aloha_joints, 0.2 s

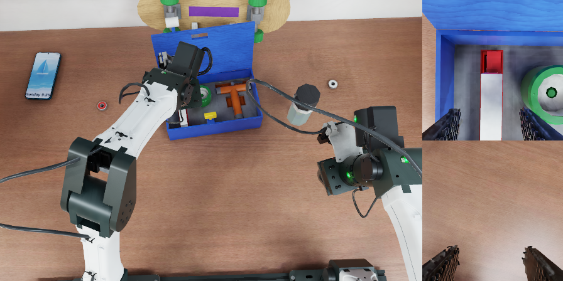R joints 0 66 60 -70 -5 -15, 224 -236 174, 26 7 -96, 27 -96 0, 49. L joints -23 120 93 -42 -12 -28, 463 96 88, 42 5 -91, 13 -99 1, 47. Camera 23 20 891, 37 0 -93, -3 -100 -1
[-0.399, 2.094, 1.627, -0.727, -0.215, -0.490, 0.51, -0.007, 1.146, 1.049, -1.216, -0.082, -0.269, 0.54]

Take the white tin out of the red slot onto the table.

[-0.394, 2.108, 1.610, -0.694, -0.211, -0.476, 0.50, -0.007, 1.146, 1.049, -1.216, -0.082, -0.269, 0.53]
